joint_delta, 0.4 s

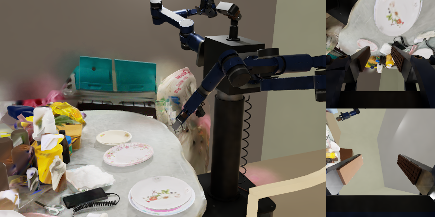R joints -14 5 116 -50 116 -30, -24 -362 690, 64 69 34, -33 -15 93, 70. L joints -1 -20 -94 41 -74 51, 445 496 328, 30 -50 -81, 73 67 -14, 45. Camera 935 1678 851, -32 -88 -34, -94 34 0

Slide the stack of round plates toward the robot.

R539490491523493494495 L525513515481514475493
